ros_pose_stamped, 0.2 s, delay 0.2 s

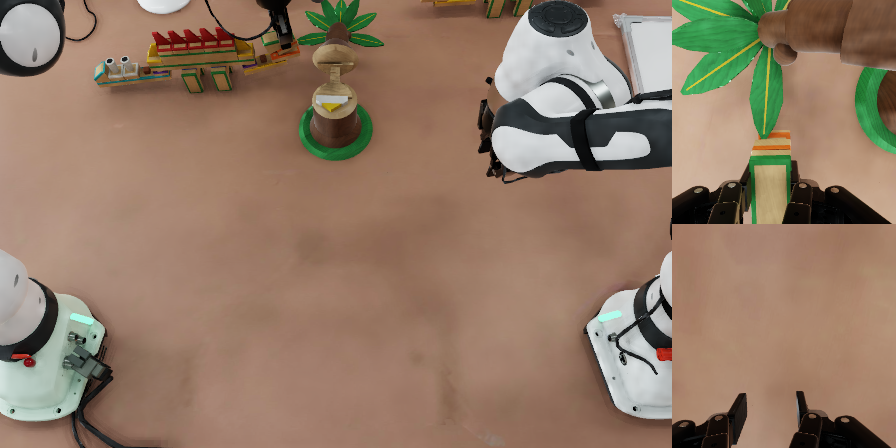R 268 -258 163, 0 0 -100, -98 -19 0, 46. L 600 124 103, -1 -5 -100, -96 -28 2, 32. Camera -236 -6 1048, 40 2 -92, 0 -100 -2
right_pose: {position: {x: 0.2682, y: -0.2584, z: 0.1630}, orientation: {x: 0.771, y: -0.636, z: -0.001, w: 0.000}}
right_gripper: {position: 0.0460}
left_pose: {position: {x: 0.6000, y: 0.1243, z: 0.1029}, orientation: {x: 0.800, y: -0.600, z: 0.012, w: 0.021}}
left_gripper: {position: 0.0318}

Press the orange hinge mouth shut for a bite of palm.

right_gripper: {position: 0.0457}
left_pose: {position: {x: 0.6147, y: 0.1110, z: 0.0931}, orientation: {x: 0.797, y: -0.603, z: -0.034, w: -0.027}}
left_gripper: {position: 0.0000}
